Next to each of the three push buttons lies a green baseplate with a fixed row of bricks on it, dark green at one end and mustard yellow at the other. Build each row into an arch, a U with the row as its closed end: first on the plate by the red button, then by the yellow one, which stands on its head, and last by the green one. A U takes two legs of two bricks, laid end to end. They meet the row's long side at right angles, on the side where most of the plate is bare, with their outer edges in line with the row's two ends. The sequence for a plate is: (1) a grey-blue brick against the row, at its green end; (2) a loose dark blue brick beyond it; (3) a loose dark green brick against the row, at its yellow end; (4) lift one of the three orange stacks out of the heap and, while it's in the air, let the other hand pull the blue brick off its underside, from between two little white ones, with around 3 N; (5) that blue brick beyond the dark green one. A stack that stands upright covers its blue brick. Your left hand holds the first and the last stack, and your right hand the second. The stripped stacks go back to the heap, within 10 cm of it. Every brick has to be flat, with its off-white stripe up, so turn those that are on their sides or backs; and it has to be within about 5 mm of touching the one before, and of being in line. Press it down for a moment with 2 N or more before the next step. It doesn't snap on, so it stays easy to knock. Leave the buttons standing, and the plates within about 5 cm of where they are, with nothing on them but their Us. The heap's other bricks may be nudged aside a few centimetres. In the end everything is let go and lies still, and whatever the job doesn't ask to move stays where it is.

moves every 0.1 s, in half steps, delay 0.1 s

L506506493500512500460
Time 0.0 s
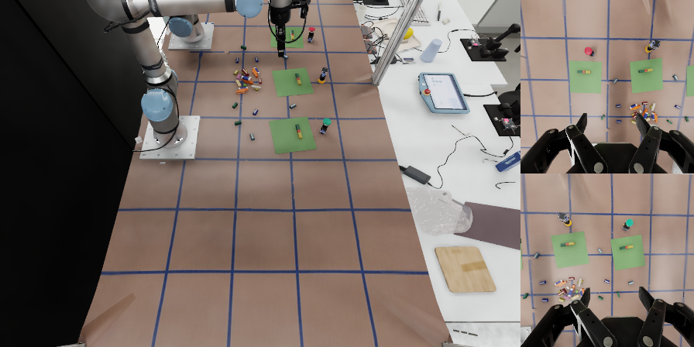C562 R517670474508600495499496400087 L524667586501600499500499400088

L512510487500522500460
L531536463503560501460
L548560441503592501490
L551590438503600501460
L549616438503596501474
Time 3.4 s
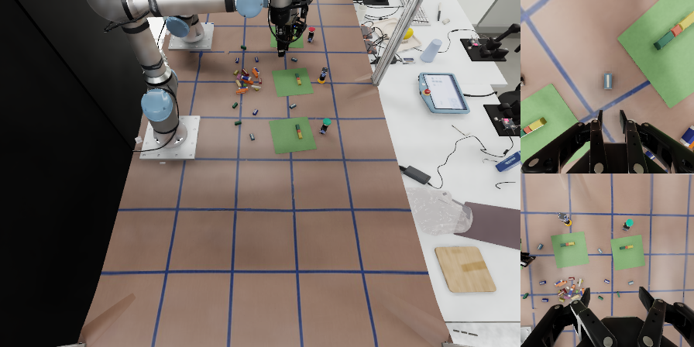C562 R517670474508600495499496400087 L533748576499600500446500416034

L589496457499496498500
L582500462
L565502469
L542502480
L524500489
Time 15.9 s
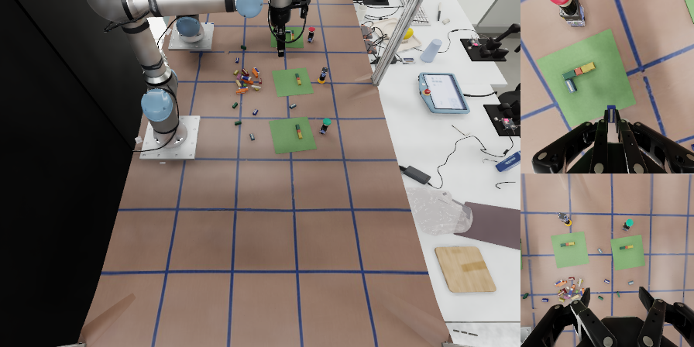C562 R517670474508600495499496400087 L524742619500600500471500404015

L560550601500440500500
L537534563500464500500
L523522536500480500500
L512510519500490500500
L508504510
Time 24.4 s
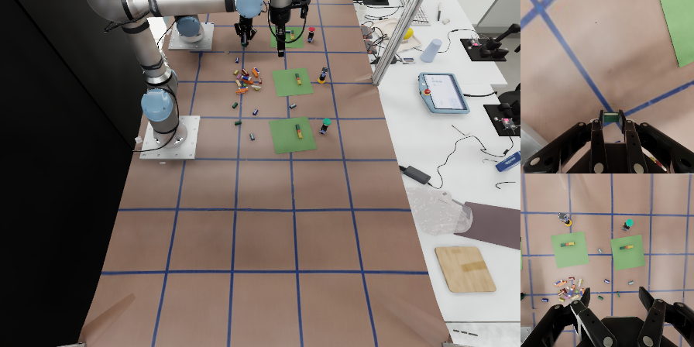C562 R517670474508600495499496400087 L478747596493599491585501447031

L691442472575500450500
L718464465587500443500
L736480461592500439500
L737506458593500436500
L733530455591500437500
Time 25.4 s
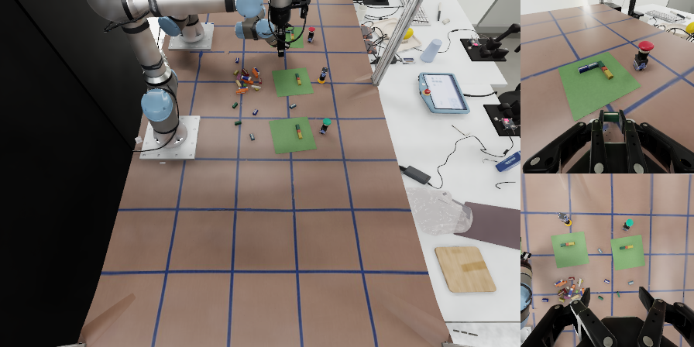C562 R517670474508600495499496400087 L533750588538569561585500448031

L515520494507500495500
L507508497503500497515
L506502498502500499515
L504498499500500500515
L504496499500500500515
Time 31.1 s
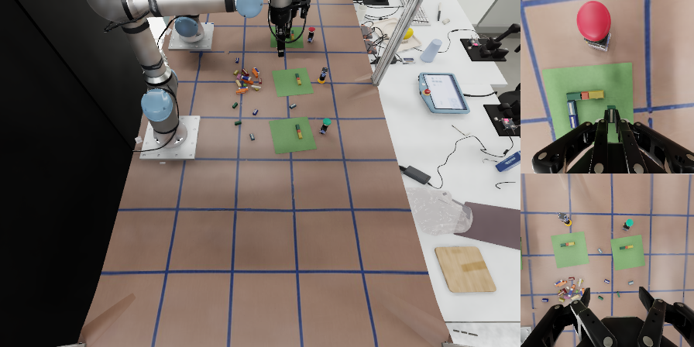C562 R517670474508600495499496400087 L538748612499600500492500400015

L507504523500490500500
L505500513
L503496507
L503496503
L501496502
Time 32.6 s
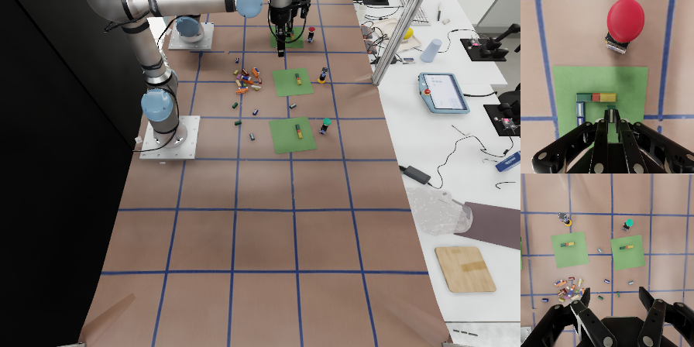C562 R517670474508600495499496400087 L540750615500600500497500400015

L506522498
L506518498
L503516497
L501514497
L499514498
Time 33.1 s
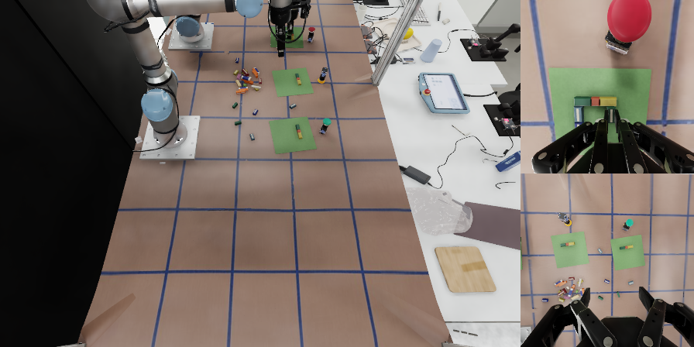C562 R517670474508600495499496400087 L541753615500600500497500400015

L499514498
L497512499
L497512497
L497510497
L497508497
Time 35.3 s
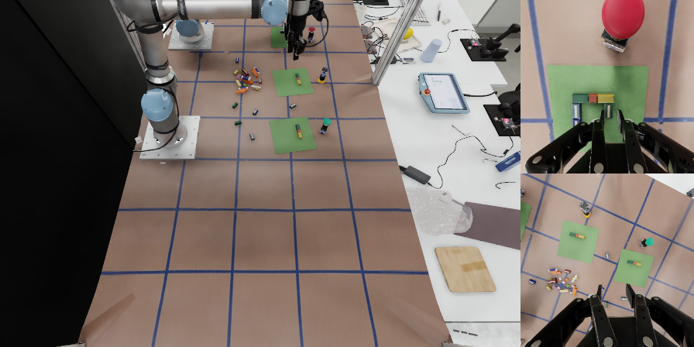C562 R534683480502600499547498412037 L539749612500600500499500400027

R534666517501472504500 L392438348500468500540
R514670509501486502500 L375460325500462500540
R506670504501494502500 L365476310500460500534
R501670502 L359486301500458500521
R498670501 L356492298499458498508
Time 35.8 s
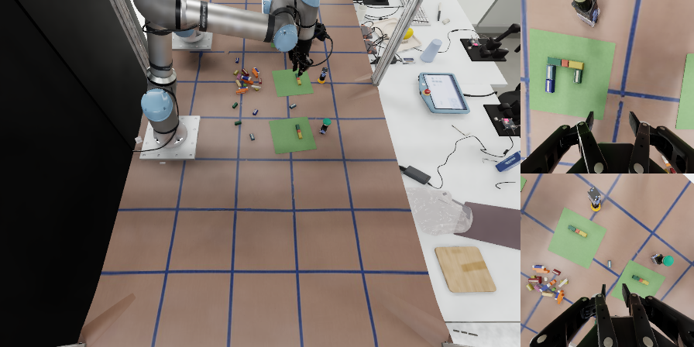C562 R538708482500600500557500418034 L522742588499600500517500401067

R498670501 L355494296499456498508
R498670501 L355496296499456498500
R498670501 L356496298500456500500
R498658501 L367502315500460500500
R497648499 L378508333500464500500
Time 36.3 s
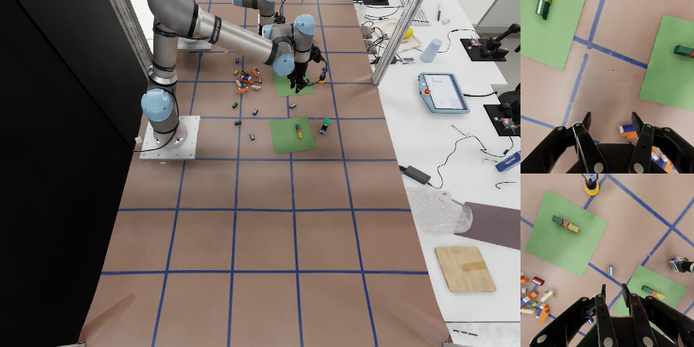C562 R538733482500600500558500418034 L500742557499600500538500408075

R497614499 L409512374499474498500
R497584499 L436514411499482498500
R498554501 L463512448500488500500
R498530501 L480508471500494500500
R498516501 L491504487
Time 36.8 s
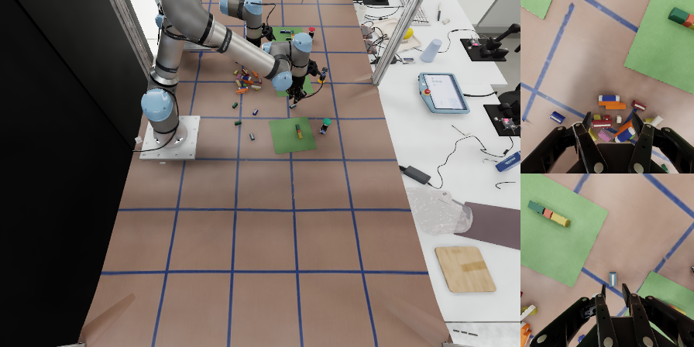C562 R538747482500600500558500418034 L489744542500600500549500413075

R500510500 L495500493
R500506500
R500504500
hold
hold
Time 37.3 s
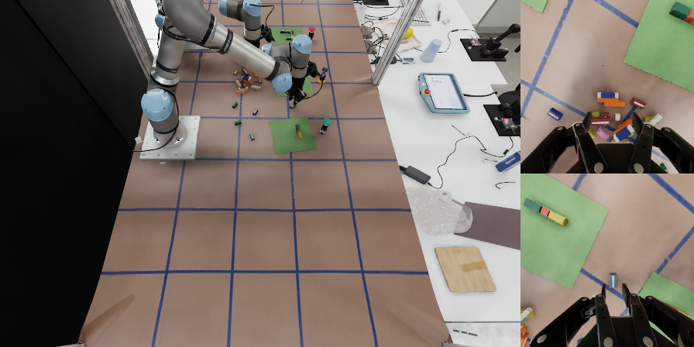C562 R538748482500600500558500418034 L488744541499600500549500413075

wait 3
L510502505
L521504509
L521516511
L521526509
L516542507
L510552505
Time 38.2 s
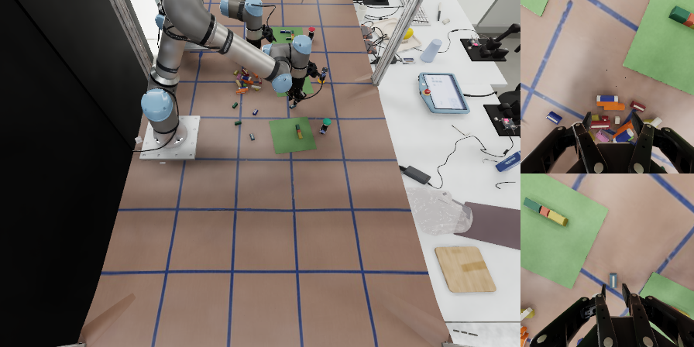C562 R538748482500600500558500418034 L491745542500600500549500413075

L503556503
L501556502
R497496503501502502500 L499548503
R494490507501506502500 L499540503
R479464529504532511500 L499534503
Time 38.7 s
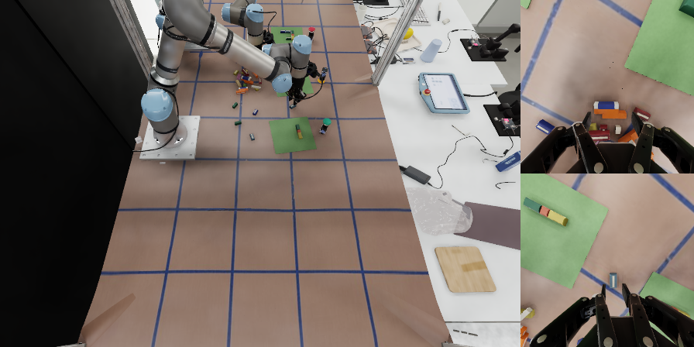C562 R538748482499600500557501418034 L491752542500600500549500413075

R466438550507554519500 L499530503
R444406582508588531500 L499522503
R427382605508614542500 L499516503
R413386624501634553500 L499510503500500500486
R405396633496644562500 L499508503500500500486
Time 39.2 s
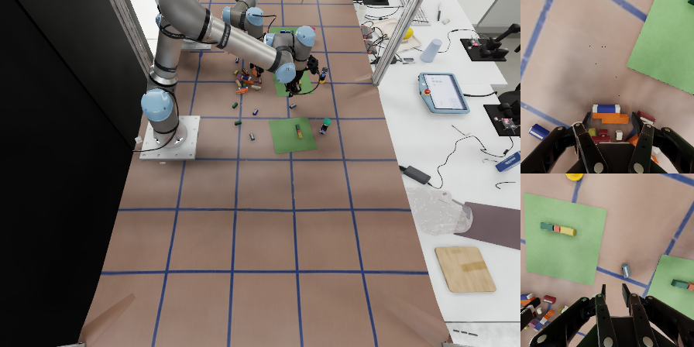C562 R530737493486599507520510403034 L491756542500600500549500413075

R404424640486648570500 L499506503500500500486
R405450644479648574500
R416472648471646580500 L500494500
R426486653463642583500 L498488501
R445492658453638589500 L499460503
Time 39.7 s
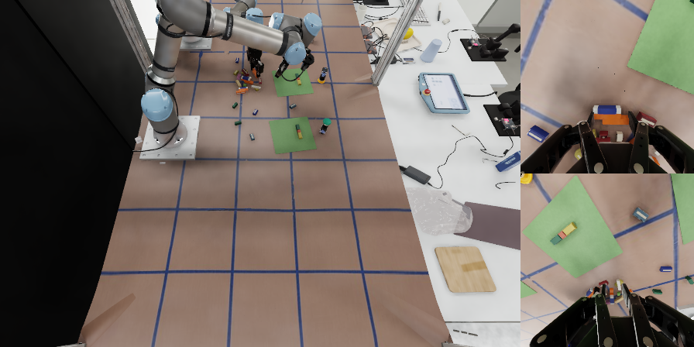C562 R516728514460589520445494417034 L491756542500600500549500413063

R462496663447632591500 L499432503
R478498667439626596500 L512398521489506489500
R491498671433620599500 L522374541479512480500
R498500672425612602500 L540378577462524461500
R501500675421606606500 L551388609447536445500
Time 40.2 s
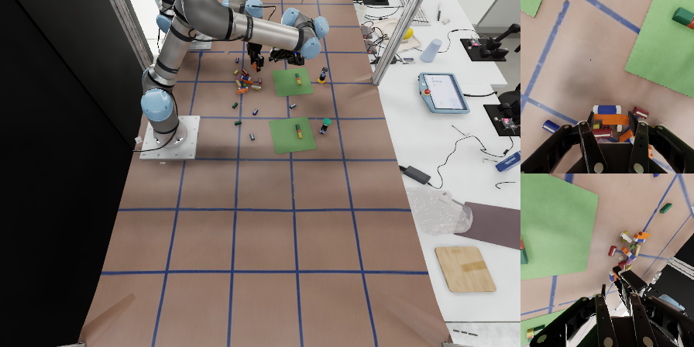C562 R512727538437571532422442475034 L493744545504600495546493412063

R503500664421592601500 L557418620444538438500
R502500651423580596500 L555442620445538435500
R502502617441558574500 L542464593461528449500
R501502585454540554500 L530478566472520461500
R501502553472524532500 L517484538484512476500
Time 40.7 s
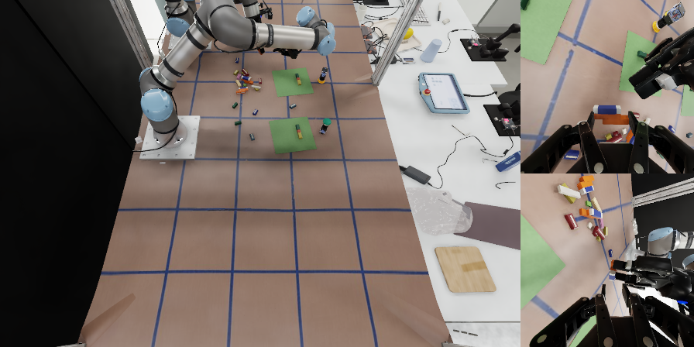C562 R513727560423550539459414530034 L500735562528590466524459412063

R499502530484512519500 L510490520492506486500
R499502515491506510500 L504492509497502493500
R499502509496502506500 L501494504
R500502504 L501496502
R500502504 L502496499
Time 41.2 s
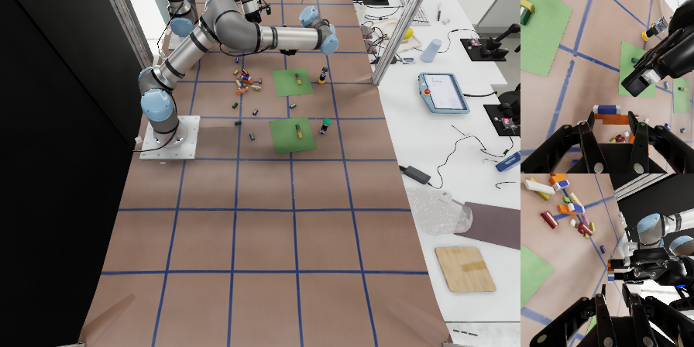C562 R513727564421547540468413538034 L501734564532587462519455413063

hold
hold
hold
hold
hold
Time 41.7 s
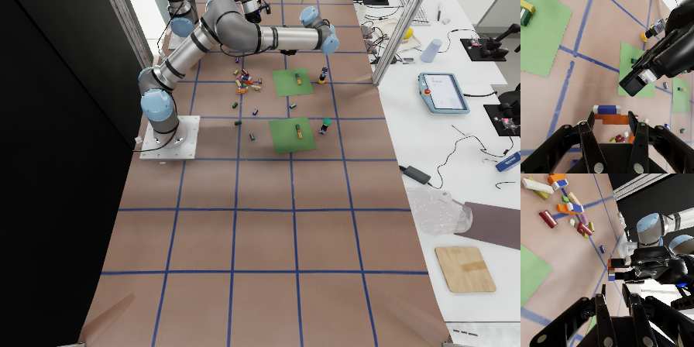C562 R513728564421546540468413539034 L501734564533587462519455413063

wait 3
R496502500
R491506504
R478514509502500499500
R466520517
R460524520504500499500
R458524520
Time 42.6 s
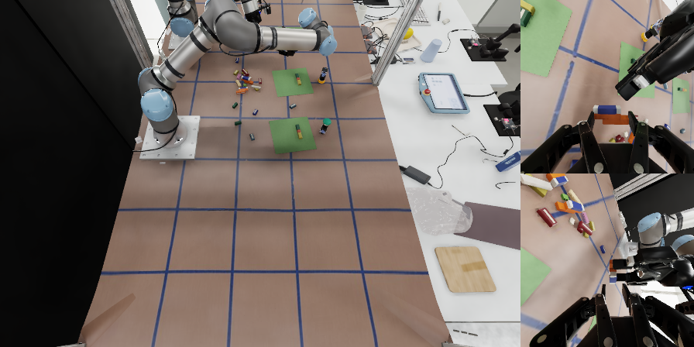C562 R510730565421546540468413538034 L502734564532587462519455413063

R462520519
R466518517
R473512514
R479508512
R486504508
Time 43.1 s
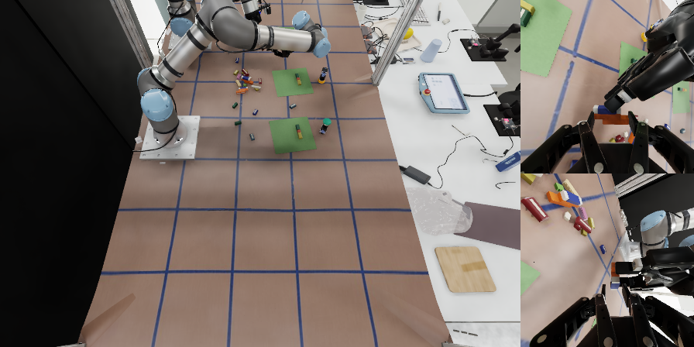C562 R505733568421546540468413537034 L502734564532587462519455413063

R491500505
R497498503500502500480
R499498503500502500480
R501498502500500500480
hold
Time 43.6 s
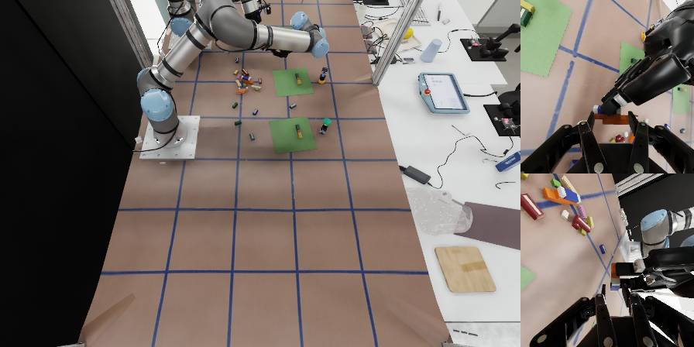C562 R504734569421546541468413537020 L501734564532587462519455413063

R503496501500500500494
R504496500
R510496503
R517496504
R519498505
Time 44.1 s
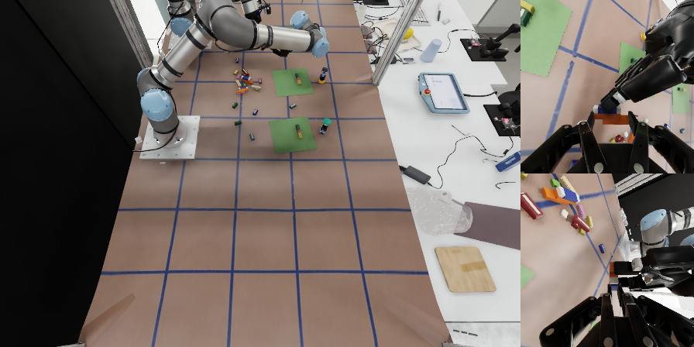C562 R505733569421546541468413537015 L502734564532587462519455413063

R521500505
R525498503
R528494500
R535492497
R544488496
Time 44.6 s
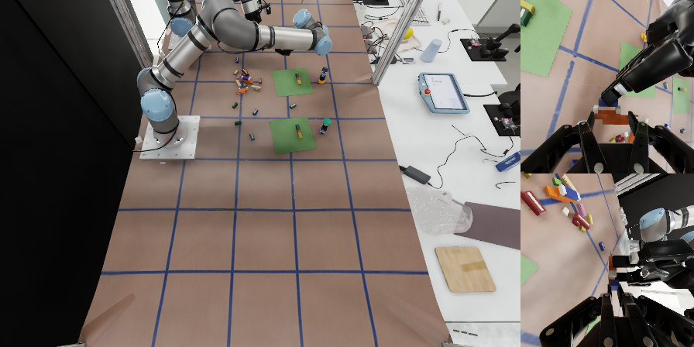C562 R508732570421546541468413537015 L501734564532587462519455413063

R539490496
R533492496
R522496496
R514500497
R507502497
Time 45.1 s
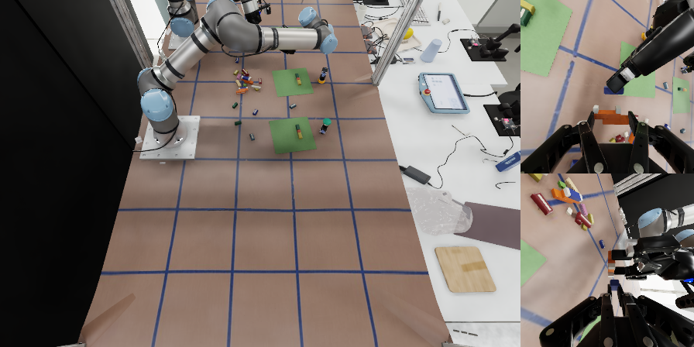C562 R513730570421546541468413537015 L501734564532587462519455413063

R503504497
R501504497
R501506497
R501506497
R501504497
hold
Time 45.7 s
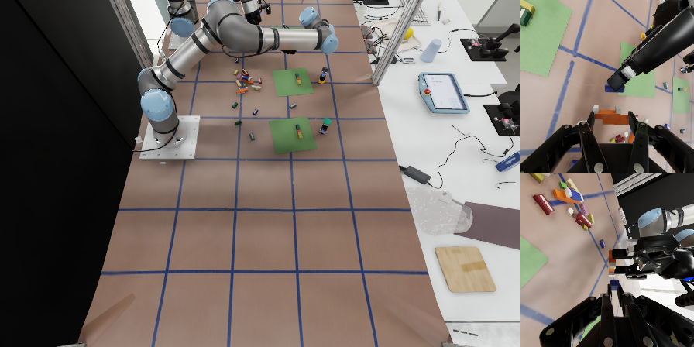C562 R514730569421546541468413537015 L501734564532587462519455413063

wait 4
R501500502494504502500 L495504493501498504500
R503500501488506502500 L492508486505496509500
R513510499463524510500 L476528454521486526500
R523518498437538515500 L461548421534478543500
R533536498408560523500 L448570392550468558500
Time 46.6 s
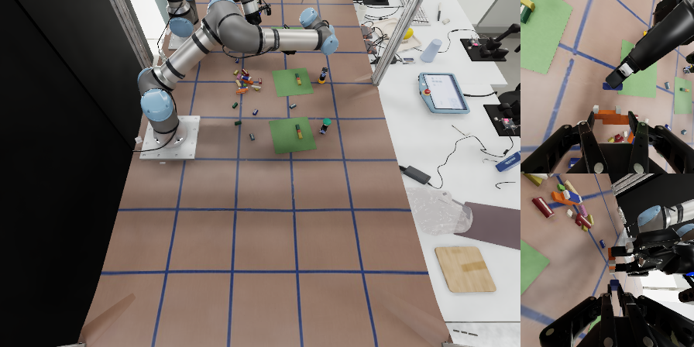C562 R514732569422548541473416547015 L500735561528590467525460412063

R544552496387578529500 L437586370561460564500
R550568496373594532500 L443594385556464556500
R552580495367606534500 L451598405549470543500
R550586496372610534500 L466584438534480528500
R550590496376612533500 L477572464521488516500
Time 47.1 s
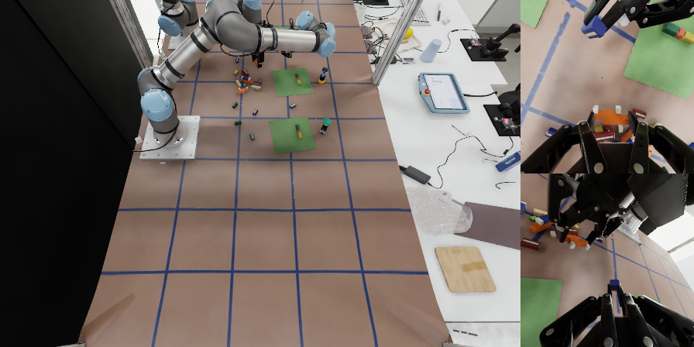C562 R520739568429559539506449586015 L493747546505600493546491412063

R542584497399596526500 L487556482512494508500
R533576498420578520500 L493544492506498504500
R523558500445556513500 L497530497
R513542501469534508500 L497522499
R504530500482518505500 L498516501
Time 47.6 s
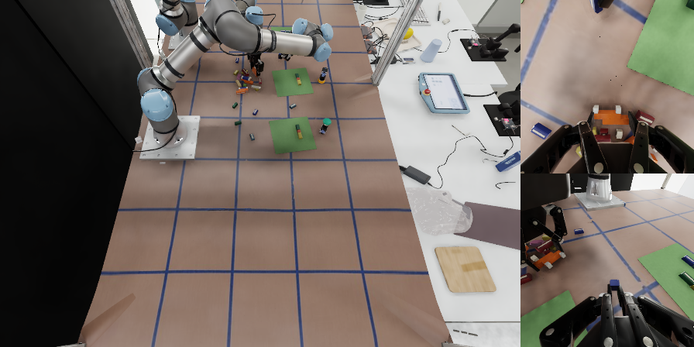C562 R526751568439570538550497587015 L491755542501600500549500413063

R501522502493508503500 L498510501
R498516501 L496508501501500502512
R498510501 L496506501501500502512
R498506501 L496506501501500502512
R498504501 L496504501501500502512
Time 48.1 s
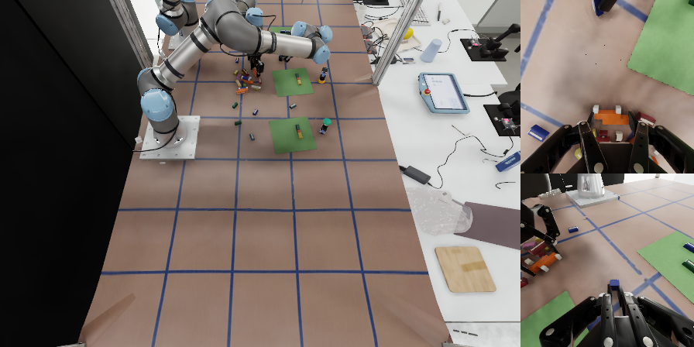C562 R527753568440570538553500585015 L491756542500600500549500413074

R498504501500500500521 L496496501
R498502501500500500521 L498486501
R499494503500500500521 L500456500
R498484501500500500521 L502428499
R499456503500500500509 L504418499
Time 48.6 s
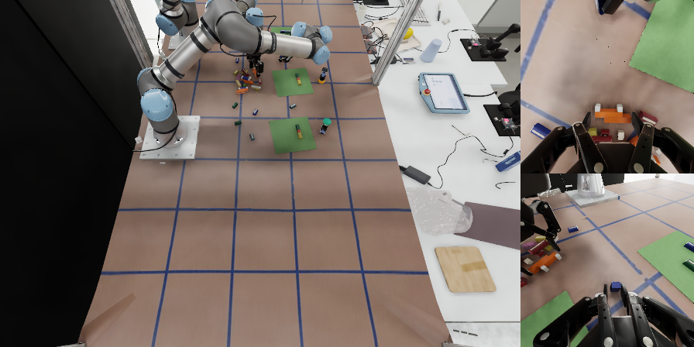C562 R527754567440570538553500585036 L491754542499600501549501413075

R498430501 L504420499
R501422502 L504440499
R501426502 L502458499
R501446502 L502474499
R501464502 L502484499
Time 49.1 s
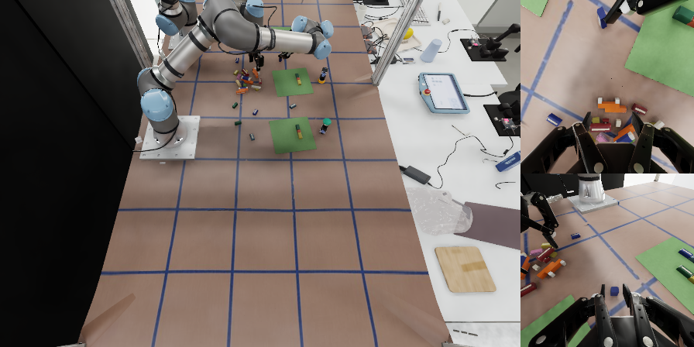C562 R526746567439570537553501585036 L491746542499600501549501413075

R501476502 L504490499
R501484502 L504492499
R501490502 L504494499
R501494502 L502496499
hold
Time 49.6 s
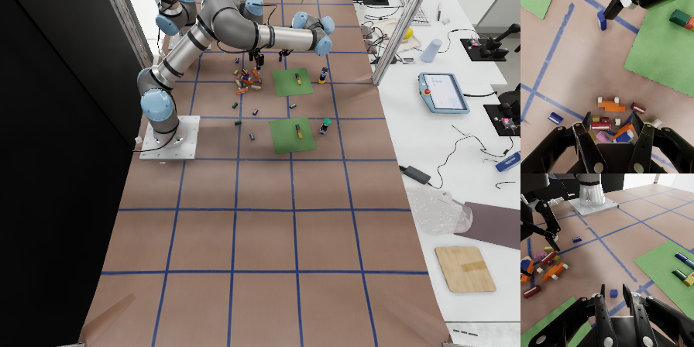C562 R526742568440570537553500585036 L491744542500600500549500413075

hold
hold
hold
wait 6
R502494495503496497500 L500502500500500500460
R507484491506490493500 L500502500500500500460
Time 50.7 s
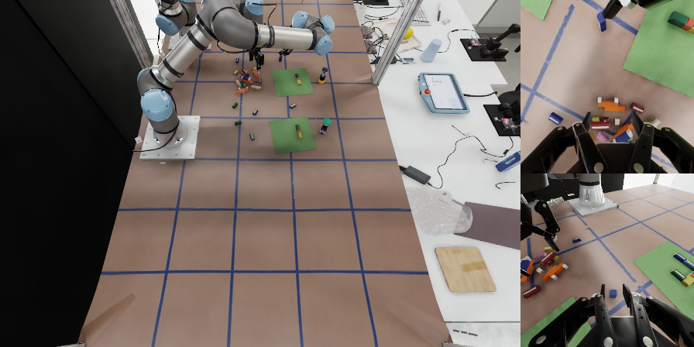C562 R526742568440570538553500585036 L491744542500600500549500413075

R526450473521468477500 L500500500500500500460
R544416453535448463500
R570398430551420444500 L503500503500494500473
R585396414561398431500 L508500505500486500487
R597420401567382425500 L527500520500454500500
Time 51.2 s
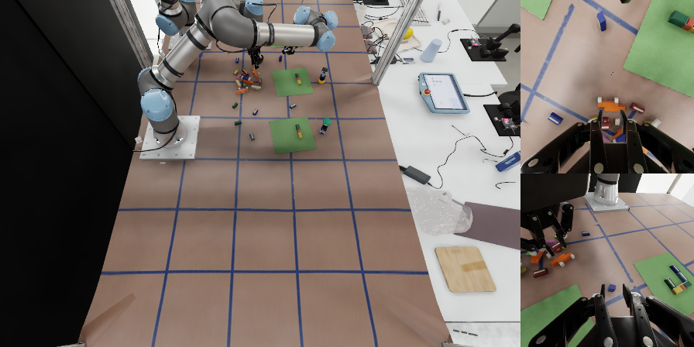C562 R531735563442574535534482592036 L491744542500600500550500413035

R603442394571370421500 L545500534500424500500
R606464391571362421500 L569498551500386500500
R608478390567356423500 L586498563500358500500
R610486389565352424500 L596498572500338500500
R611490387561346425500 L602498576500326500500
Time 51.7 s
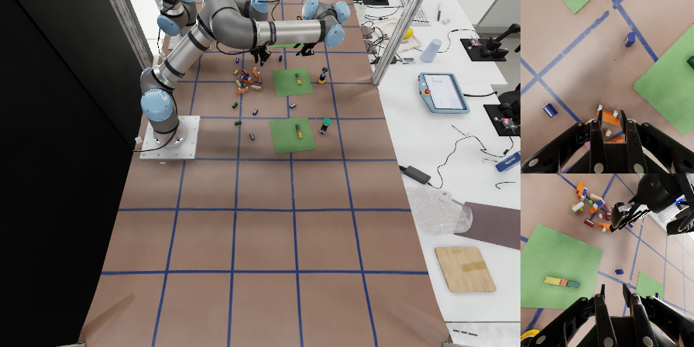C562 R547727547453584528454450573036 L499744549500600500586500449034

R601494384557342426500 L604498580500322500500
R591498381554336428500 L606498581500318500500
R561498374549332432500 L606498581500320500500
R533496369545328433500 L606500581500320500500
R499492363541322435500 L593504574500342500500
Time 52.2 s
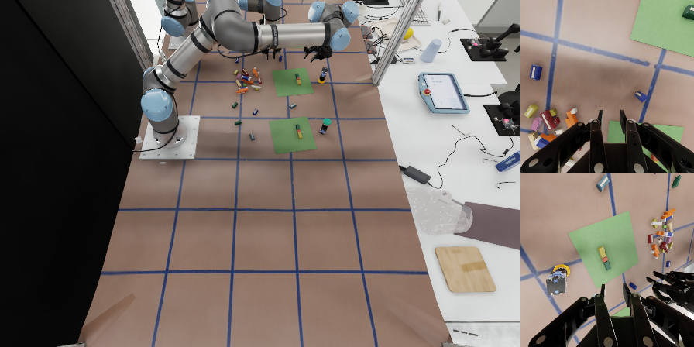C562 R559728531465591521407464504036 L515744561499600500592501539034

R471492357538318438500 L580508563502364499500
R448494353533314440500 L558508546502404499500
R434498350527310442500 L539508530502436499500
R422518348522306446500 L524504519500464500500
R416536344519302448500 L512502510500480500500
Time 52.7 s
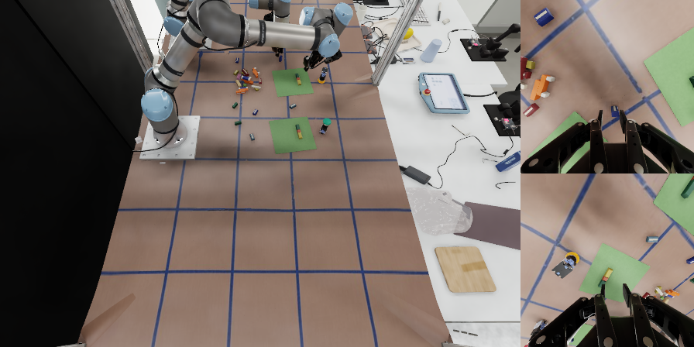C562 R556727515477596514425491435036 L524745568499600500558500582034

R414570342511298451500 L508500505499490498500
R410600339508294454500 L505498502
R413616347501302459500 L504498500
R415626353496310463500
R429610377495342470500
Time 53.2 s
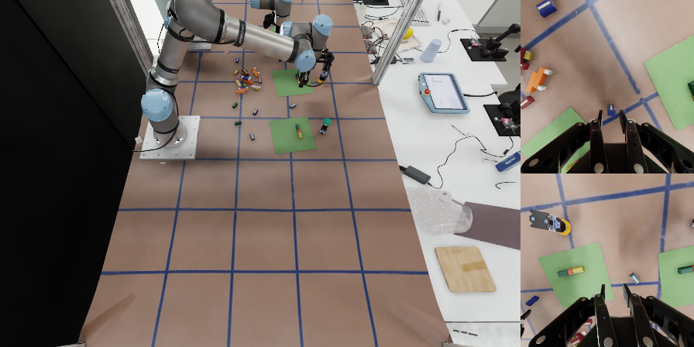C562 R545737495491599506506506400036 L525745569500600500552500585034

R442590400493374477500
R458562430494412483500
R475534458496448491500
R487514477498472494500
R496504489499486496500
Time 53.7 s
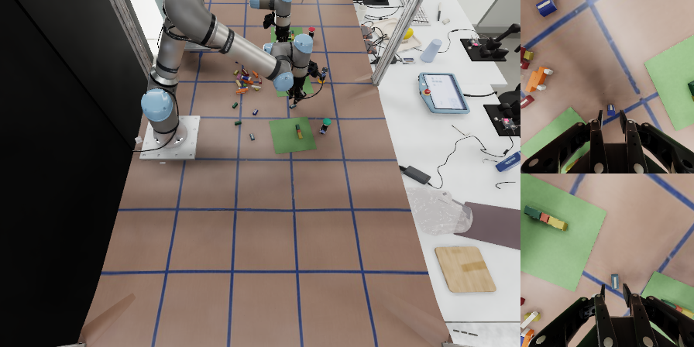C562 R538749483499600500556501417036 L525746569500600500552500585034

R500498494499494498500
R500496496
R501496497
R501496497
hold
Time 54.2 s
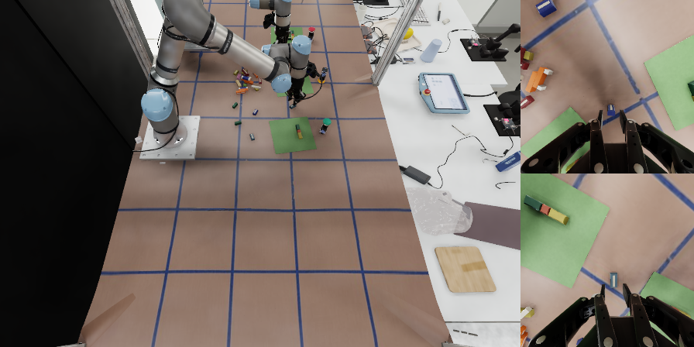C562 R537749482500600500558500419036 L525745569500600500552500585034

hold
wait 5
L500500500499500498500
L500500500496500495500
L500500500485500478500
L498500501475502463500
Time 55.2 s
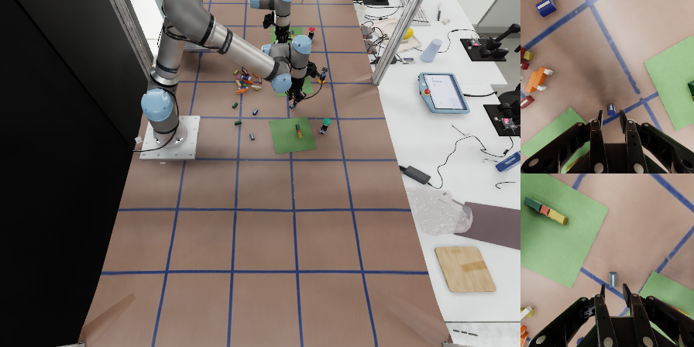C562 R538748482500600500558500418036 L525745569501600499552500585034

L499502503463502442500
L497502503454502425500
L497510503449502417500
L495518504447502411500
L493528505452502420500
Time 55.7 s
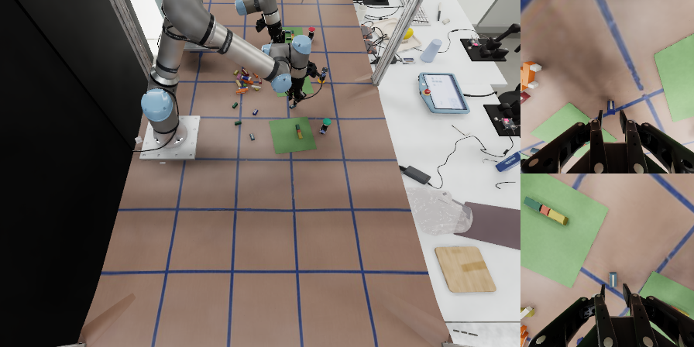C562 R538748482500600500558500419036 L526747569534591478553501585034

L491540504458502430500
L491538504469502448500
L490534502477502464500
L490524502488502479500
L494516500494502490500
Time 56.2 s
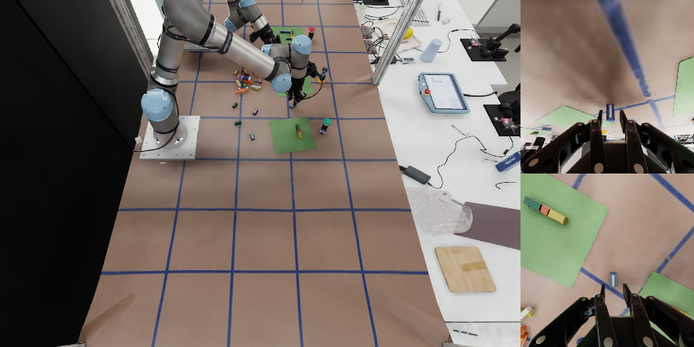C562 R538748482500600500558500419036 L526752569557573463554500584034

L496510501496500495480
L498508501499500498480
L498506501500500500480
L500504500
L500494500500500500493
